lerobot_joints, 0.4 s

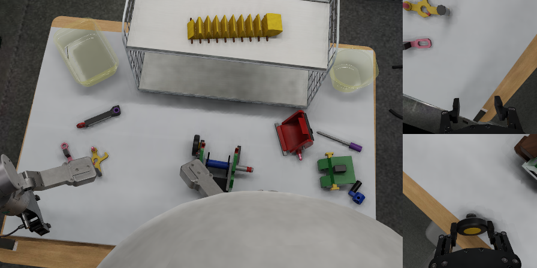R joints 22 24 -76 -93 83 49 -33, 198 55 29, -7 39 -92, 61 -71 -35, 47. L joints -72 75 127 -106 -45 39 -11, 216 372 66, 0 1 -100, -84 -54 0, 55. Camera 96 34 1021, 32 4 -95, 11 -99 0
{"right_j1.pos": 22.4, "right_j2.pos": 24.2, "right_j3.pos": -75.6, "right_j4.pos": -93.4, "right_j5.pos": 83.3, "right_j6.pos": 49.1, "right_j7.pos": -32.9, "right_grip.pos": 67, "left_j1.pos": -72.2, "left_j2.pos": 75.3, "left_j3.pos": 127.4, "left_j4.pos": -106.5, "left_j5.pos": -45.2, "left_j6.pos": 39.0, "left_j7.pos": -10.8, "left_grip.pos": 78}

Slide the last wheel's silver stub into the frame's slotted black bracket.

{"right_j1.pos": 22.2, "right_j2.pos": 25.1, "right_j3.pos": -73.9, "right_j4.pos": -97.4, "right_j5.pos": 87.1, "right_j6.pos": 51.1, "right_j7.pos": -37.5, "right_grip.pos": 49, "left_j1.pos": -72.2, "left_j2.pos": 75.3, "left_j3.pos": 127.4, "left_j4.pos": -106.5, "left_j5.pos": -45.2, "left_j6.pos": 39.0, "left_j7.pos": -10.8, "left_grip.pos": 77}
